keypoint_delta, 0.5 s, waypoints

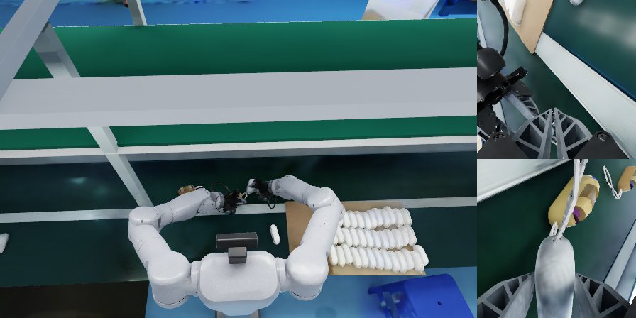R 73 1343 707, -67 66 33, -60 -75 29, 30. L 33 1316 621, 78 57 26, -44 80 -41, 2. Camera 1390, 0 83 55, 100 0 0

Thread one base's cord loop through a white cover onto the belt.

R479490528527512500531541485 L515494524477523499478533494
